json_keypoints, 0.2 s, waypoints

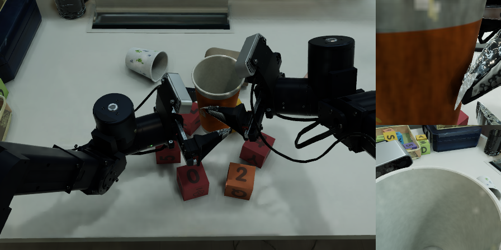R 402 -63 200, 35 87 -35, 93 -37 0, 79. L 396 -54 148, 35 -94 -1, -94 -35 2, 87. Camera -5 2 703, 56 -1 -83, 0 -100 2
{"right": {"points": [359.9, -167.4, 241.5, 355.6, -44.7, 199.5, 447.6, -81.3, 199.7]}, "left": {"points": [354.7, 58.5, 149.0, 346.0, -72.7, 149.3, 446.6, -35.5, 147.5]}}

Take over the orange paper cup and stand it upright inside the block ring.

{"right": {"points": [359.3, -167.6, 242.2, 356.3, -45.7, 201.3, 442.9, -78.8, 201.4]}, "left": {"points": [347.4, 79.9, 150.6, 338.8, -51.4, 151.0, 439.8, -13.8, 149.3]}}
